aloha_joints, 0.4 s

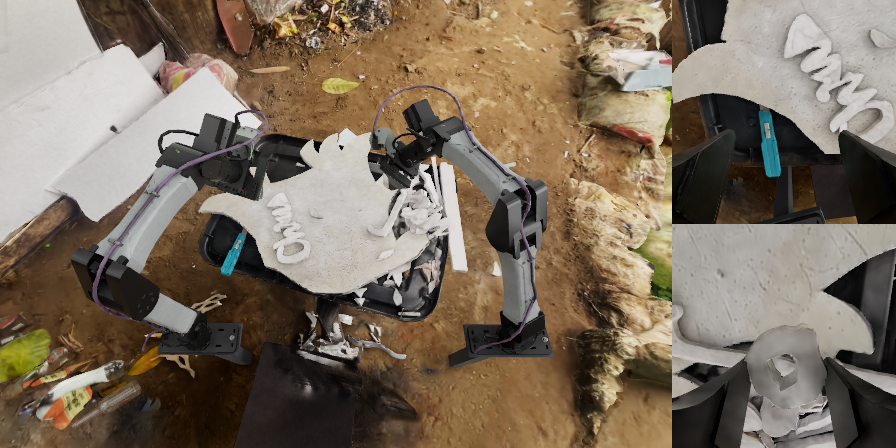R joints 27 128 119 -57 -26 -40, 424 -120 129, 13 56 -82, 96 -28 -4, 57. L joints -21 89 88 -58 -1 -1, 334 272 218, 49 -17 -86, -35 -94 -1, 85. Camera -150 19 961, 46 3 -89, 1 -100 -2
[-0.365, 1.555, 1.538, -1.011, -0.010, -0.011, 0.97, 0.475, 2.226, 2.073, -0.993, -0.452, -0.703, 0.66]

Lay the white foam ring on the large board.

[-0.365, 1.555, 1.538, -1.011, -0.010, -0.011, 0.99, 0.555, 2.225, 2.035, -0.914, -0.400, -0.589, 0.41]
